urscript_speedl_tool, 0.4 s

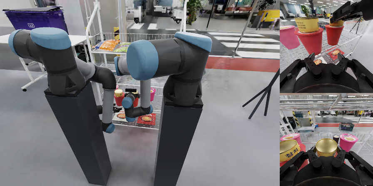R -59 710 1021, 13 36 92, 99 0 -14, 71. L -206 806 949, 62 41 67, 73 0 -68, 85. Camera 323, 0 57 82, 100 0 0

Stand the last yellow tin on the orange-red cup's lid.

speedl(in_tool([-0.006, -0.006, 0.001, 0.00, 0.00, 0.00]), a=5) # right
rq_move(162) # right
speedl(in_tool([0.000, 0.000, 0.000, 0.00, 0.00, 0.00]), a=5) # left
rq_move(0) # left
